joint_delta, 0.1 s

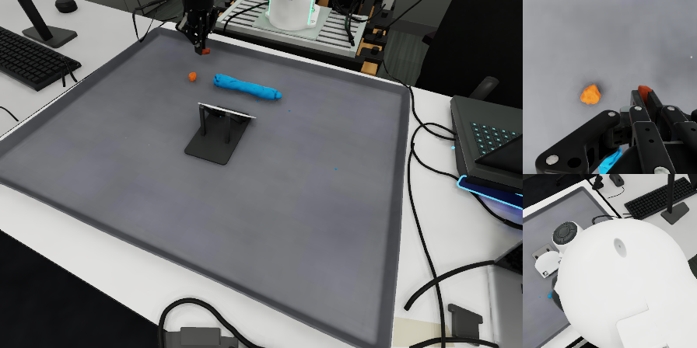R joints -12 -1 -1 -156 -23 154 -75, 389 -103 62, -3 -18 -98, -99 13 1, 10. Camera 899 309 418, -51 -23 -83, -43 90 2

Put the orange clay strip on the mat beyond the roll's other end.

R537477537489523478553490
